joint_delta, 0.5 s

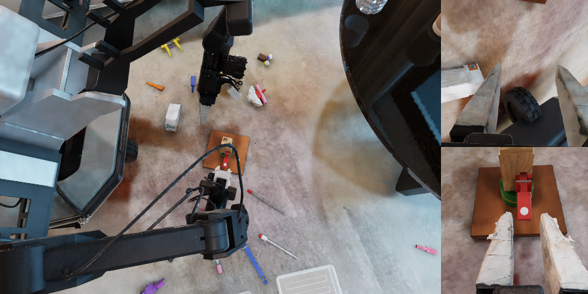R joints 12 147 -72 -67 53 -56, 306 -70 83, 20 91 -37, 97 -23 -2, 22. L joints -19 125 -61 -21 -26 -16, 237 101 129, -20 -62 -76, 17 -78 60, 53. Camera 298 -308 987, 0 33 -94, 100 0 0

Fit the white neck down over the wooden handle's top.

R500500500500500500499 L482522637360630855501
